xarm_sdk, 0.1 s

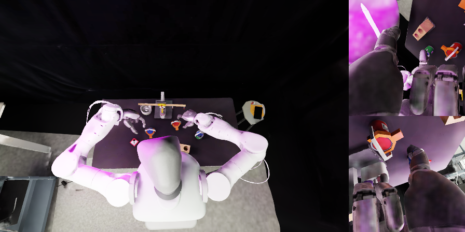R 423 -103 155, -4 29 -96, -88 -47 -10, 64, tips -50 -62 196, -47 -141 201, -24 -81 96, -2 -80 90, 17 -88 80. L 338 189 285, -60 -29 -75, 74 -57 -36, 53, tips -48 66 189, -47 135 195, -24 86 93, -4 87 86, 15 92 76. Camera 41 -14 1267, 36 -2 -93, -3 -100 2
right.set_servo_cartesian([423.2, -103.0, 155.3, -174.1, 15.8, -60.3])
right.set_gripper_position(580)
right.move_thumb(-50.1, -61.5, 196.2)
right.move_index(-46.9, -141.0, 201.0)
right.move_middle(-23.6, -80.9, 96.2)
right.move_ring(-1.9, -80.3, 89.6)
right.move_little(17.0, -87.6, 80.4)
left.set_servo_cartesian([337.9, 189.3, 285.5, -154.0, 33.9, 67.3])
left.set_gripper_position(481)
left.move_thumb(-47.7, 66.3, 188.7)
left.move_index(-47.1, 135.1, 194.7)
left.move_middle(-24.1, 86.5, 93.2)
left.move_ring(-4.5, 86.7, 86.0)
left.move_little(14.6, 91.8, 75.9)

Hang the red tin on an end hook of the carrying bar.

right.set_servo_cartesian([436.9, -123.4, 125.5, -173.6, 28.6, -62.8])
right.set_gripper_position(603)
right.move_thumb(-50.0, -61.7, 196.2)
right.move_index(-46.7, -140.6, 201.0)
right.move_middle(-23.6, -80.8, 96.2)
right.move_ring(-1.9, -80.4, 89.5)
right.move_little(17.0, -87.7, 80.3)
left.set_servo_cartesian([338.0, 189.2, 285.6, -154.0, 34.0, 67.4])
left.set_gripper_position(505)
left.move_thumb(-47.7, 66.5, 188.7)
left.move_index(-47.0, 134.9, 194.6)
left.move_ring(-4.4, 86.6, 86.1)
